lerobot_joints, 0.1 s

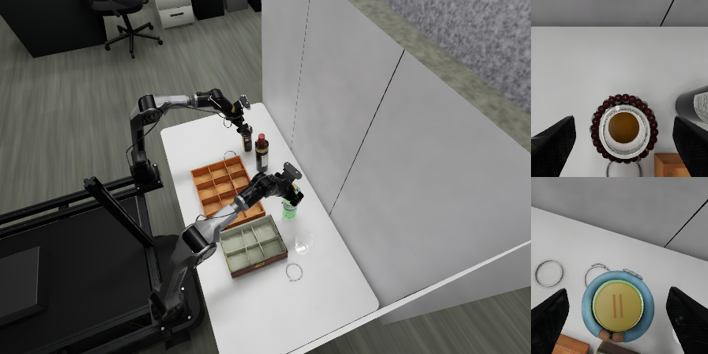R joints 21 123 -121 -3 55 1, 535 -103 225, 59 22 -78, 35 -94 0, 82. L joints -1 107 -91 1 47 0, 484 315 179, 46 1 -89, 2 -100 0, 82. Camera 246 -579 1133, 20 52 -83, 93 -36 0
{"right_j1.pos": 20.6, "right_j2.pos": 123.2, "right_j3.pos": -120.6, "right_j4.pos": -3.2, "right_j5.pos": 55.4, "right_j6.pos": 0.7, "right_grip.pos": 83, "left_j1.pos": -1.0, "left_j2.pos": 106.7, "left_j3.pos": -90.7, "left_j4.pos": 0.8, "left_j5.pos": 47.3, "left_j6.pos": -0.5, "left_grip.pos": 83}

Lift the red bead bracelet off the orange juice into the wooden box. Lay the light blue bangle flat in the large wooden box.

{"right_j1.pos": 20.6, "right_j2.pos": 121.6, "right_j3.pos": -116.6, "right_j4.pos": -3.3, "right_j5.pos": 51.4, "right_j6.pos": 1.3, "right_grip.pos": 82, "left_j1.pos": -1.0, "left_j2.pos": 107.4, "left_j3.pos": -89.0, "left_j4.pos": 0.8, "left_j5.pos": 44.4, "left_j6.pos": -0.5, "left_grip.pos": 82}
